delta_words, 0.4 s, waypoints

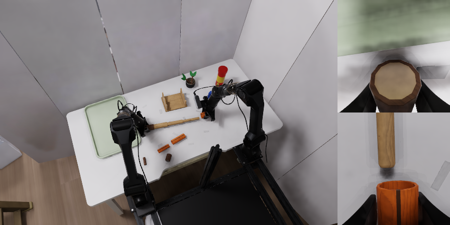R 207 1263 772, -24 97 -4, -21 -2 98, 34. L -133 1274 689, 45 89 9, -21 0 98, 34. Camera 1292, 0 85 53, 100 1 0

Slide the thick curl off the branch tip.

R left 28 up 33 near 47 tipnear 1 ccw 9 tipright 1 close 10 L close 11
